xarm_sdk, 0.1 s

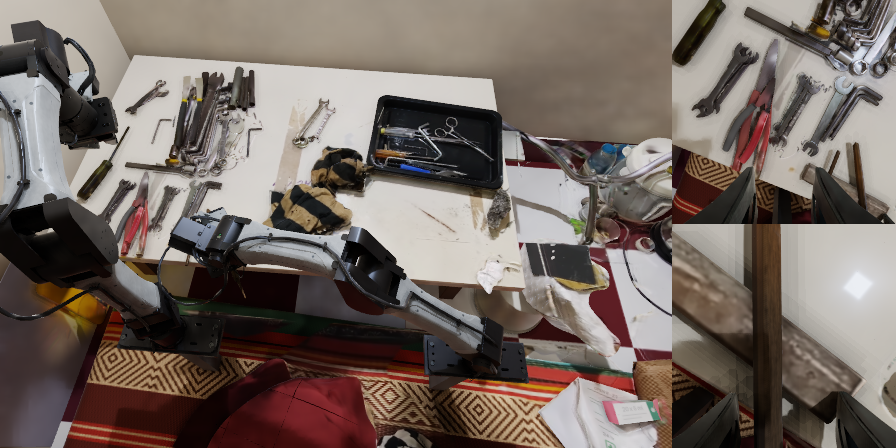R 180 226 29, 38 22 -90, 54 -84 2, 49. L 292 443 269, 30 12 -95, 39 -92 0, 31. Camera -183 -30 863, 49 2 -87, 8 -100 2
right.set_servo_cartesian([179.9, 226.4, 29.1, 178.6, -25.9, 33.1])
right.set_gripper_position(422)
left.set_servo_cartesian([291.9, 442.9, 269.2, 179.9, -18.9, 22.8])
left.set_gripper_position(264)

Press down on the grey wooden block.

right.set_servo_cartesian([179.6, 225.4, 69.7, 180.2, -27.7, 32.1])
right.set_gripper_position(425)
left.set_servo_cartesian([292.1, 442.8, 269.4, 180.0, -18.9, 22.8])
left.set_gripper_position(271)
